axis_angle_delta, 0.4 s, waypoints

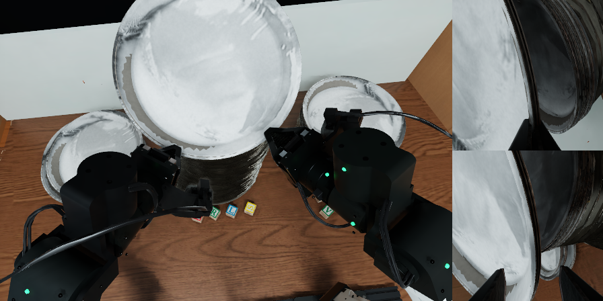R 277 -86 503, 81 42 -41, -21 -45 -87, 38. L 283 86 490, 81 -38 -44, -30 38 -87, 4. Camera 54 11 912, 46 -3 -89, -10 -99 -2

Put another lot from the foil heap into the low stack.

right position: 2.2 0.6 -1.1; rotation: -0.26 0.79 -0.55 1.2; gripper: 3.8
left position: 0.0 0.0 0.0; gripper: 0.0
